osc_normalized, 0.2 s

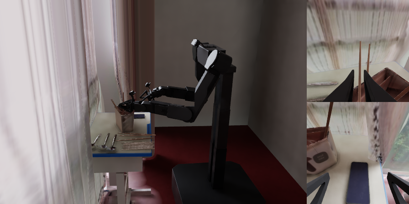R 444 -230 145, 92 1 -38, 2 -100 1, 99. L 601 -9 185, 95 -30 -4, -30 -95 1, 16. Camera 549 1788 861, -9 -93 -34, -100 10 0

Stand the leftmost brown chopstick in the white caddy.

[0.000, 0.000, 0.000, 0.000, 0.000, 0.000, -0.98, -0.152, 0.078, -0.005, 0.007, 0.063, 0.019, 0.63]
